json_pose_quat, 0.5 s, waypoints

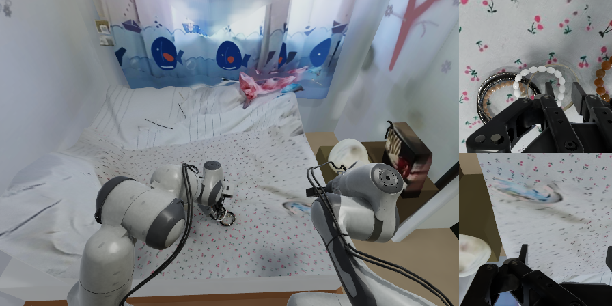R 354 -356 383, 47 1 -88, 1 100 2, 87. L 486 38 38, -3 -2 -100, 80 60 -4, 27. Camera -115 -17 1072, 70 -1 -71, 0 -100 1
{"right": {"position": [0.354, -0.356, 0.383], "rotation": [0.243, 0.007, 0.970, 0.008], "gripper": 0.087}, "left": {"position": [0.486, 0.038, 0.038], "rotation": [0.010, -0.447, -0.894, 0.018], "gripper": 0.027}}

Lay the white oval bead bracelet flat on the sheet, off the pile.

{"left": {"position": [0.485, 0.040, 0.039], "rotation": [0.010, -0.444, -0.896, 0.017], "gripper": 0.023}}
